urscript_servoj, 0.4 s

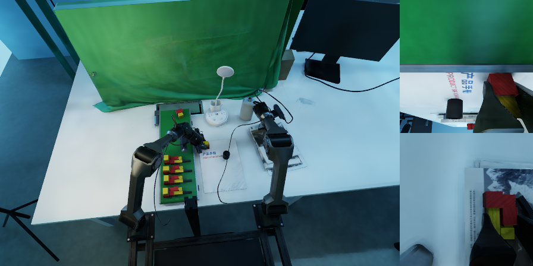R joints -1 123 -92 -31 61 90, 441 -412 53, 7 -46 -88, -98 -20 3, 35. L joints -35 126 -93 -31 46 -103, 373 -37 25, 1 -50 -87, 100 3 0, 28. Camera -173 15 1040, 53 -3 -85, -8 -100 -2
servoj([-0.0189, 2.1497, -1.6101, -0.5342, 1.0619, 1.5687]) # right
rq_move(165) # right
servoj([-0.6136, 2.2077, -1.6219, -0.5454, 0.8032, -1.8057]) # left
rq_move(185) # left

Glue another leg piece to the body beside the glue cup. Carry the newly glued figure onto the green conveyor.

servoj([-0.0203, 2.1523, -1.6191, -0.5226, 1.0662, 1.5589]) # right
rq_move(255) # right
servoj([-0.6137, 2.2077, -1.6253, -0.5454, 0.8030, -1.8057]) # left
rq_move(255) # left
